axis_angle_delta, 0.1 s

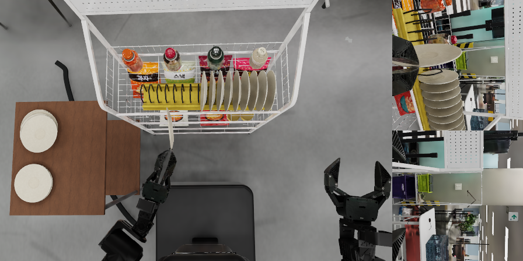R 319 -410 365, 100 -10 -1, -10 -100 0, 94. L 330 113 172, 93 -30 -21, -32 -95 -2, 3. Camera 313 -10 1097, 10 3 -99, -1 -100 -4

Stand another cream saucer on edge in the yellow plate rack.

right position: 0.0 0.0 0.0
left position: -0.3 -4.8 0.7; rotation: -0.76 0.14 -0.63 7.2; gripper: 0.0
